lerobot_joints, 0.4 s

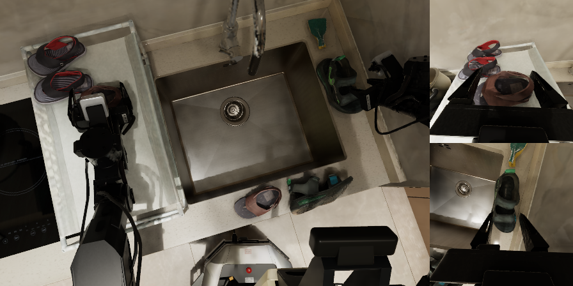R joints 10 110 -112 28 3 -17, 547 -227 330, 54 21 -82, 43 -90 5, 50. L joints 11 85 -52 -50 6 4, 503 426 445, 94 28 -22, 24 -95 -18, 94. Camera 295 194 1054, 14 -3 -99, -2 -100 3
{"right_j1.pos": 10.5, "right_j2.pos": 110.2, "right_j3.pos": -112.1, "right_j4.pos": 28.1, "right_j5.pos": 2.9, "right_j6.pos": -16.5, "right_grip.pos": 53, "left_j1.pos": 10.7, "left_j2.pos": 85.4, "left_j3.pos": -52.1, "left_j4.pos": -49.5, "left_j5.pos": 5.7, "left_j6.pos": 4.2, "left_grip.pos": 99}

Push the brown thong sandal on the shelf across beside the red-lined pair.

{"right_j1.pos": 10.5, "right_j2.pos": 110.2, "right_j3.pos": -112.1, "right_j4.pos": 28.1, "right_j5.pos": 2.9, "right_j6.pos": -16.5, "right_grip.pos": 53, "left_j1.pos": 13.0, "left_j2.pos": 85.6, "left_j3.pos": -51.9, "left_j4.pos": -49.9, "left_j5.pos": 3.3, "left_j6.pos": 3.1, "left_grip.pos": 99}
